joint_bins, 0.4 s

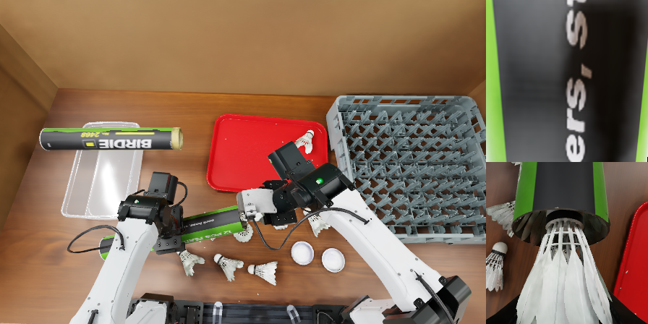R joints 35 94 87 -68 -23 -65, 247 6 210, -5 46 -89, 98 20 5, 41. L joints -2 75 54 -69 3 -104, 200 228 123, -1 -5 -100, 98 18 -2, 67. Camera 75 54 891, 41 0 -91, 3 -100 1

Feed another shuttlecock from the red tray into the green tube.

135 131 128 134 130 136 101 128 128 128 128 128 128 71
